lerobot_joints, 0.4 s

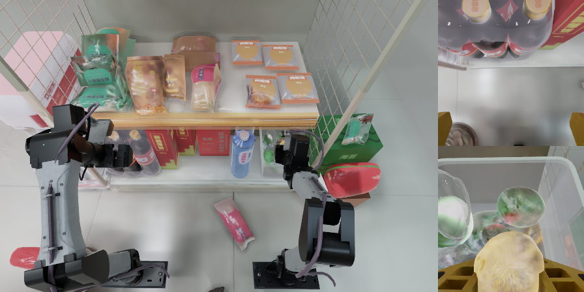R joints -6 88 46 5 -2 -3, 425 -282 249, 80 -3 -60, -4 -100 1, 28. L joints 12 78 98 -85 7 11, 275 291 430, 45 -1 -90, 0 -100 2, 94. Camera -97 -38 1048, 55 1 -83, 1 -100 -1
{"right_j1.pos": -5.7, "right_j2.pos": 87.7, "right_j3.pos": 46.2, "right_j4.pos": 4.8, "right_j5.pos": -2.2, "right_j6.pos": -2.5, "right_grip.pos": 29, "left_j1.pos": 12.3, "left_j2.pos": 77.8, "left_j3.pos": 97.8, "left_j4.pos": -84.6, "left_j5.pos": 6.7, "left_j6.pos": 10.8, "left_grip.pos": 100}

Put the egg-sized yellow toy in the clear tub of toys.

{"right_j1.pos": -5.8, "right_j2.pos": 89.0, "right_j3.pos": 46.6, "right_j4.pos": 5.4, "right_j5.pos": -3.3, "right_j6.pos": -3.0, "right_grip.pos": 28, "left_j1.pos": 12.3, "left_j2.pos": 77.8, "left_j3.pos": 97.8, "left_j4.pos": -84.6, "left_j5.pos": 6.7, "left_j6.pos": 10.8, "left_grip.pos": 100}
